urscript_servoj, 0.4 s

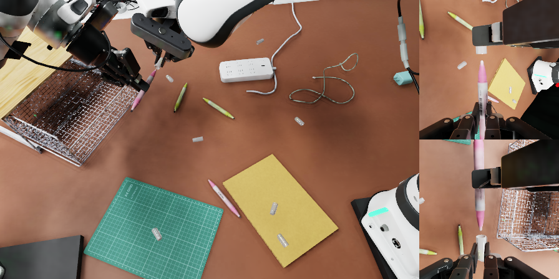R joints 27 12 25 -119 2 154 -106, 412 10 248, 16 37 -92, 39 83 40, 13. L joints -85 3 44 -131 -61 127 26, 328 57 247, -30 -64 -71, -30 -64 71, 12. Camera -133 -55 716, 53 -5 -85, -13 -99 -3
servoj([0.4688, 0.2019, 0.4316, -2.0798, 0.0322, 2.6851, -1.8478]) # right
rq_move(218) # right
servoj([-1.4884, 0.0443, 0.7666, -2.2814, -1.0579, 2.2136, 0.4492]) # left
rq_move(220) # left

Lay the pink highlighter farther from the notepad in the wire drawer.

servoj([0.4913, 0.1876, 0.4333, -2.0982, 0.0136, 2.6995, -1.8091]) # right
rq_move(255) # right
rq_move(254) # left
